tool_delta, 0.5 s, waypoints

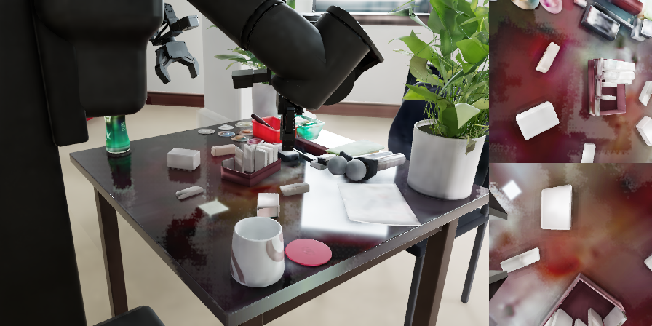R 99 324 941, -1 100 8, 1 -8 100, 51. L -180 261 1272, 33 91 -26, -62 0 -79, 107. Camera 475, 0 37 93, 100 0 0

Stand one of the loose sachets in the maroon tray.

R506521563507489457499 L500500500500500500500
